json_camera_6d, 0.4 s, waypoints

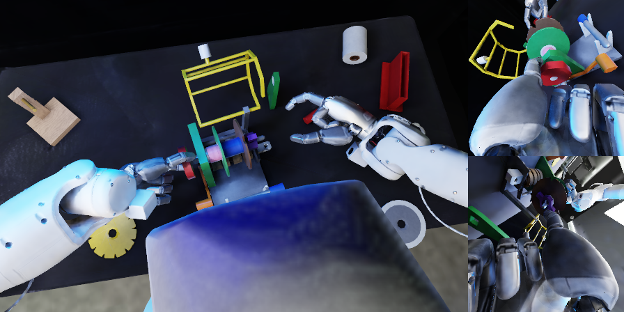R 135 -72 726, -89 20 41, 10 96 -26, 59, tips -54 -60 204, -52 -131 203, -26 -75 100, -5 -78 94, 13 -85 83. L -99 23 705, 92 -16 35, -28 34 89, 69, tips -52 59 199, -54 142 200, -25 76 99, -4 79 94, 15 84 84. Camera 814, 0 -26 -97
{"right": {"position": [0.135, -0.072, 0.726], "rotation": [0.446, 0.191, 0.875, 0.101, 0.960, -0.261], "gripper": 0.059, "thumb": [-0.054, -0.060, 0.204], "index": [-0.052, -0.131, 0.203], "middle": [-0.026, -0.075, 0.100], "ring": [-0.005, -0.078, 0.094], "little": [0.013, -0.085, 0.083]}, "left": {"position": [-0.099, 0.023, 0.705], "rotation": [0.262, 0.926, -0.272, -0.285, 0.343, 0.895], "gripper": 0.069, "thumb": [-0.052, 0.059, 0.199], "index": [-0.054, 0.142, 0.200], "middle": [-0.025, 0.076, 0.099], "ring": [-0.004, 0.079, 0.094], "little": [0.015, 0.084, 0.084]}}

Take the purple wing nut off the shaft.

{"right": {"position": [0.077, -0.038, 0.721], "rotation": [0.261, 0.220, 0.940, 0.151, 0.952, -0.265], "gripper": 0.056, "thumb": [-0.053, -0.061, 0.203], "index": [-0.052, -0.131, 0.203], "middle": [-0.026, -0.075, 0.100], "ring": [-0.005, -0.078, 0.094], "little": [0.013, -0.085, 0.083]}, "left": {"position": [-0.099, 0.023, 0.705], "rotation": [0.262, 0.926, -0.272, -0.285, 0.344, 0.895], "gripper": 0.058, "thumb": [-0.052, 0.059, 0.199], "index": [-0.054, 0.142, 0.200], "middle": [-0.025, 0.076, 0.099], "ring": [-0.004, 0.079, 0.094], "little": [0.015, 0.084, 0.084]}}
